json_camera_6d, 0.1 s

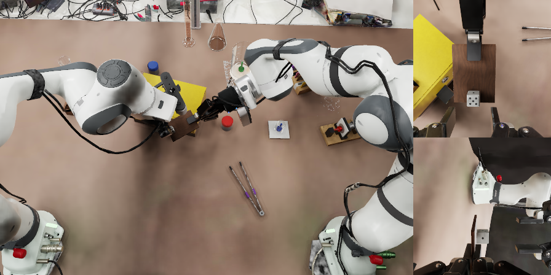R -48 -56 1077, -88 48 5, -20 -27 -94, 4. L -126 -40 1007, 19 27 94, 43 84 -33, 45. Camera 1184, 2 -44 -90
{"right": {"position": [-0.048, -0.056, 1.077], "rotation": [0.439, 0.836, -0.329, -0.199, -0.267, -0.943], "gripper": 0.004}, "left": {"position": [-0.126, -0.040, 1.007], "rotation": [0.880, -0.473, -0.046, 0.434, 0.840, -0.325], "gripper": 0.045}}

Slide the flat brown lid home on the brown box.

{"right": {"position": [-0.047, -0.056, 1.078], "rotation": [0.440, 0.836, -0.329, -0.198, -0.267, -0.943], "gripper": 0.000}, "left": {"position": [-0.126, -0.039, 1.010], "rotation": [0.880, -0.472, -0.046, 0.434, 0.840, -0.326], "gripper": 0.044}}
